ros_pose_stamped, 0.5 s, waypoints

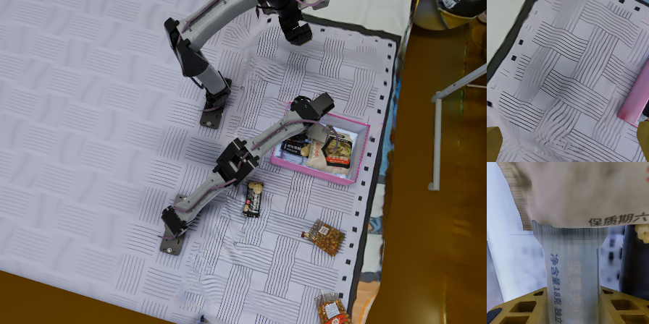R 319 199 23, 7 11 -99, -4 -99 -11, 28. L 218 407 321, 44 26 -86, 51 -86 0, 94. Camera 215 -168 1097, -5 19 -98, 96 27 0
right_pose: {position: {x: 0.3187, y: 0.1986, z: 0.0233}, orientation: {x: -0.998, y: 0.020, z: -0.033, w: 0.054}}
right_gripper: {position: 0.0282}
left_pose: {position: {x: 0.2177, y: 0.4074, z: 0.3215}, orientation: {x: -0.929, y: -0.257, z: -0.257, w: 0.069}}
left_gripper: {position: 0.0944}

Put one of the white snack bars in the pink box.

right_pose: {position: {x: 0.3184, y: 0.2002, z: 0.0255}, orientation: {x: -0.998, y: 0.021, z: -0.037, w: 0.047}}
right_gripper: {position: 0.0240}
left_pose: {position: {x: 0.2175, y: 0.4073, z: 0.3213}, orientation: {x: -0.929, y: -0.257, z: -0.257, w: 0.069}}
